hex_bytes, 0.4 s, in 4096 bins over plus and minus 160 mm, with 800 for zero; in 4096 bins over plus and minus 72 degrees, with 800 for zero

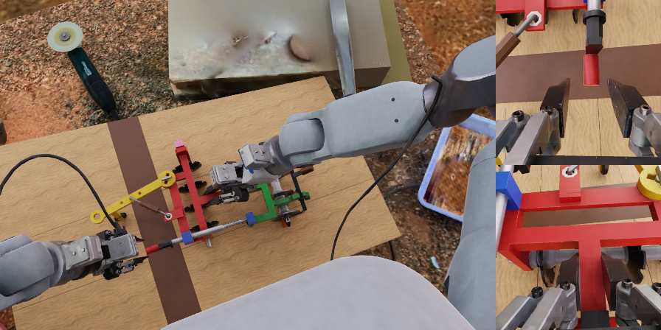R -94 1010 256, -68 70 -22, -30 0 95, 18. L -223 980 142, 44 87 23, 30 10 -95, 34. Camera 1213, 0 95 32, 100 0 0

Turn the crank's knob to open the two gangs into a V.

800800800800800800FFF7EE8168B08267FA80FB5B
